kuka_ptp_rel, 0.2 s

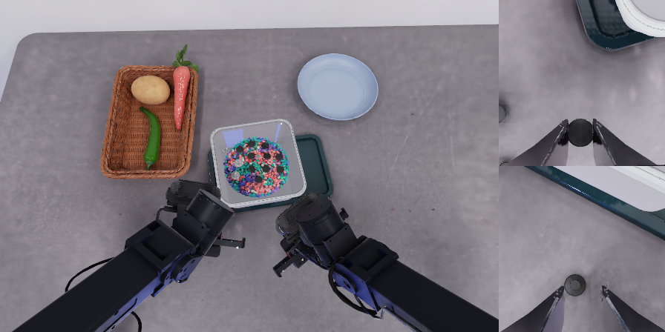R joints 34 93 49 -14 0 -2, 311 -91 43, 42 29 -86, 58 -81 1, 23. L joints -38 99 66 -38 -12 -28, 313 92 71, 37 -4 -93, -16 -99 -2, 15. Camera 143 4 774, 40 -1 -92, -4 -100 0

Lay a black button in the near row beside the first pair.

R: PTP_REL {A1 0.58, A2 0.77, A3 0.51, A4 0.81, A5 0.59, A6 0.73}
R: GRIP(23.1)
L: PTP_REL {A1 -0.28, A2 -2.85, A3 -9.54, A4 7.07, A5 0.39, A6 1.11}
L: GRIP(0.0)
